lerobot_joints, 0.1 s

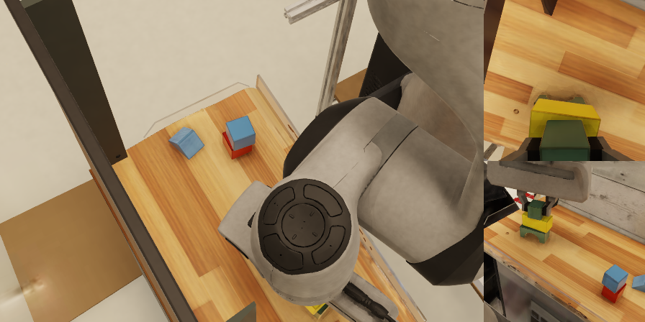R joints 11 4 5 -170 -5 164 43, 265 77 80, -16 -6 -99, 37 -93 0, 29. Camera 432 216 851, -20 -35 -91, -87 50 0
{"j1.pos": 10.8, "j2.pos": 3.7, "j3.pos": 4.7, "j4.pos": -170.4, "j5.pos": -4.6, "j6.pos": 164.1, "j7.pos": 43.3, "grip.pos": 37}

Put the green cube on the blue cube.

{"j1.pos": 8.9, "j2.pos": -15.1, "j3.pos": 3.2, "j4.pos": -172.4, "j5.pos": -0.5, "j6.pos": 147.6, "j7.pos": 37.2, "grip.pos": 33}
